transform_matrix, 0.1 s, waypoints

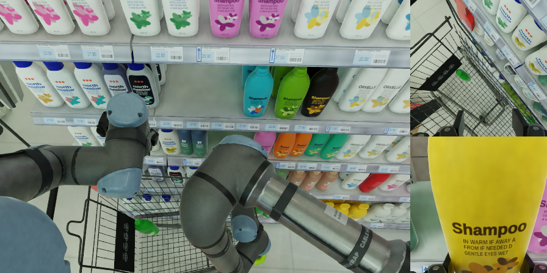R 559 -78 -236, 93 2 -37, 2 -100 -2, 70. L 428 227 18, 13 16 -98, 81 -58 2, 56. Camera 72 1 749, 52 5 -85, 5 -100 -2
right matrix: 0.370 0.016 0.929 0.559 -0.011 -1.000 0.022 -0.078 0.929 -0.019 -0.370 -0.236; gripper: 0.070
left matrix: 0.566 0.813 0.135 0.428 0.797 -0.582 0.161 0.227 0.209 0.016 -0.978 0.018; gripper: 0.056

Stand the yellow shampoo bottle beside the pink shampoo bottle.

right matrix: 0.368 -0.007 0.930 0.559 -0.016 -1.000 -0.001 -0.090 0.930 -0.015 -0.368 -0.238; gripper: 0.031
left matrix: 0.566 0.812 0.139 0.427 0.797 -0.583 0.161 0.226 0.212 0.020 -0.977 0.018; gripper: 0.057
